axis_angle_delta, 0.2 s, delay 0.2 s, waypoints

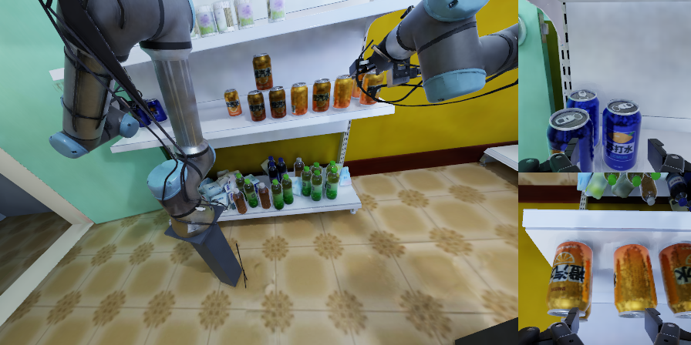R 470 -43 842, 82 28 -50, -33 95 0, 72. L 320 905 836, 86 39 -32, 41 -91 0, 74. Camera -261 41 997, 70 37 -61, 34 -92 -17

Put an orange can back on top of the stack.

right position: 0.8 -2.9 -1.9; rotation: 0.32 -0.95 -0.01 7.5; gripper: 7.1
left position: 1.0 -3.2 -0.5; rotation: -0.09 0.00 1.00 1.2; gripper: 7.4
